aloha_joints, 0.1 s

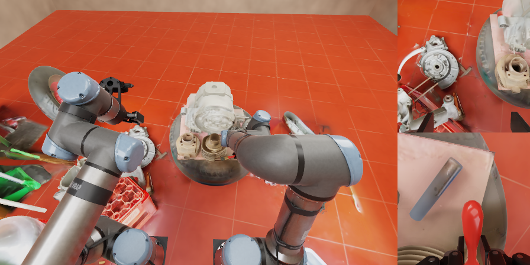R joints -88 -109 -116 -48 106 78, 505 -227 260, -6 26 -96, -97 -23 0, 22. L joints 72 -126 112 -103 -81 -16, 378 246 648, 48 2 -88, 1 -100 -1, 87. Camera -107 -43 1183, 64 3 -77, 4 -100 0
[1.255, -2.202, 1.954, -1.795, -1.407, -0.286, 1.00, -1.543, -1.909, -2.020, -0.839, 1.843, 1.360, 0.25]

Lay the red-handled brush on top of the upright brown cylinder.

[1.255, -2.202, 1.954, -1.795, -1.407, -0.286, 1.00, -1.550, -1.880, -2.003, -0.886, 1.842, 1.355, 0.00]
